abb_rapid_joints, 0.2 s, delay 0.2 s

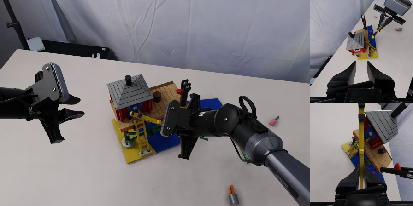R joints 26 94 -62 37 35 -93, 335 -51 178, 36 52 -77, 92 -7 38, 9. L joints -2 67 -57 -34 54 76, 286 185 279, 54 -46 -71, -82 -49 -30, 29. Camera -16 -55 734, 60 10 -79, 16 -99 0
T_ROB_R: MoveAbsJ [26.4,93.9,-61.8,37.2,34.7,-93.1], vmax, fine, tool0;
T_ROB_R: g_MoveTo 9.4;
T_ROB_L: MoveAbsJ [-1.5,67.0,-56.7,-34.4,54.3,75.5], vmax, fine, tool0;
T_ROB_L: g_MoveTo 29.3;

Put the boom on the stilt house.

T_ROB_R: MoveAbsJ [25.9,92.8,-62.1,38.0,34.1,-93.6], vmax, fine, tool0;
T_ROB_R: g_MoveTo 0.0;
T_ROB_L: MoveAbsJ [-9.0,77.2,-65.6,-39.3,58.4,90.5], vmax, fine, tool0;
T_ROB_L: g_MoveTo 28.2;
